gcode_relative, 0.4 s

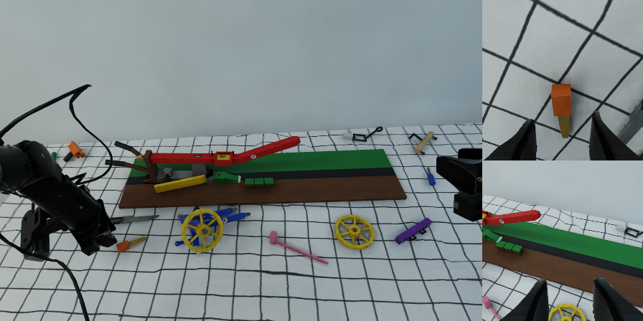R 241 -209 291, 86 30 -42, 33 -94 1, 26. L 309 305 53, 10 -19 -98, 90 44 1, 30. Camera -9 26 550, 72 3 -70, 0 -100 -5

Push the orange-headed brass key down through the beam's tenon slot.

T1 G91 G1 X0.0 Y0.0 Z0.0 A0.0 B0.0 C0.0 S26.8
T2 G91 G1 X0.1 Y-1.1 Z0.0 A0.3 B0.2 C0.0 S31.2
